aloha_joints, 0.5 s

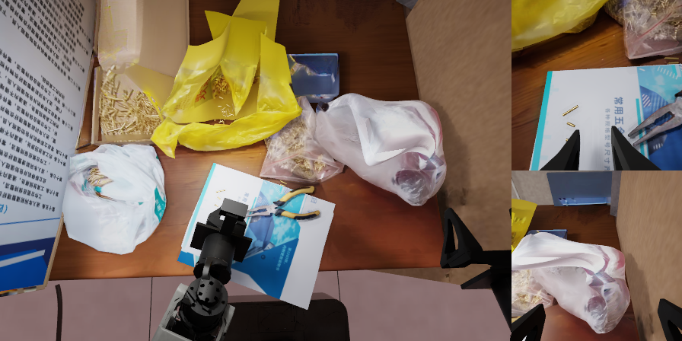R joints 37 -4 -5 143 -7 -38 0, 392 -253 252, 93 0 -36, 0 -100 0, 89. L joints -21 18 -20 -117 5 42 -9, 439 117 50, 76 -16 -63, -32 -93 -15, 26. Camera 356 71 694, 25 -2 -97, -4 -100 1
[-0.370, 0.319, -0.343, -2.050, 0.089, 0.727, -0.150, 0.28, 0.638, -0.075, -0.091, 2.497, -0.114, -0.657, -0.005, 0.99]

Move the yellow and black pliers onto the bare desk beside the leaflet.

[-0.061, 0.656, -0.552, -2.012, 0.147, 0.722, 0.392, 0.47, 0.643, -0.075, -0.092, 2.506, -0.115, -0.663, -0.006, 0.99]
